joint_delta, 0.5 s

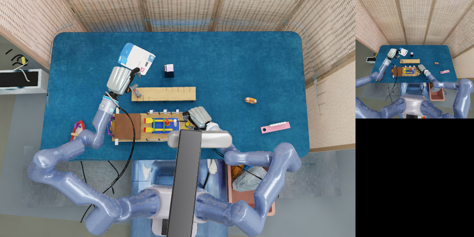R joints 51 -77 15 -114 -30 48 -41, 362 -26 140, -39 58 -71, 83 55 0, 17, tips -32 86 129, -30 127 130, -28 83 92, -42 84 79, -72 98 93. L joints -49 -59 -20 -104 58 55 8, 501 197 331, 19 -65 -74, 87 -23 43, 29, tips 17 81 124, 14 133 126, 15 85 84, 29 85 71, 58 99 87. Camera 167 9 1422, 17 1 -99, 6 -100 0

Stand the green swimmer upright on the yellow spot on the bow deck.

R485469491531477494504483t500500500i500500500l500500500 L500500500500500500500505t500500500i500499500
